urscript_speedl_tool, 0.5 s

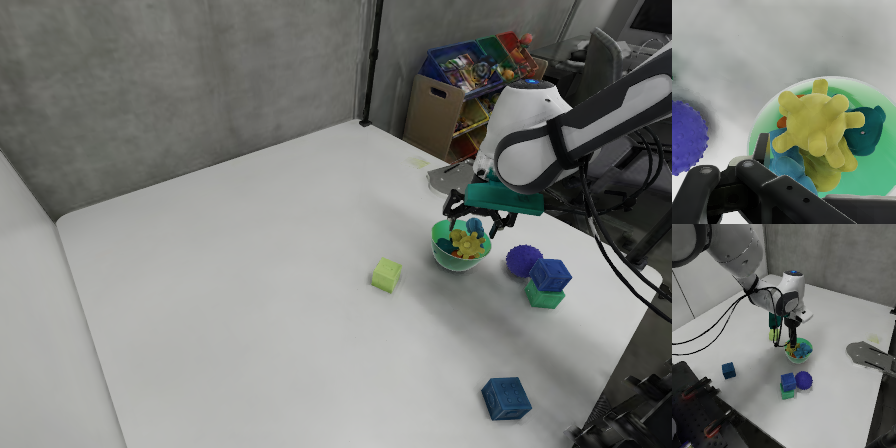R 336 519 563, 1 100 0, -97 1 25, 88. Camera 655, 2 67 75, 100 -4 0

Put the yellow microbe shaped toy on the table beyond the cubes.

speedl(in_tool([0.000, 0.000, 0.050, 0.00, 0.00, 0.00]), a=5)
rq_move(0)
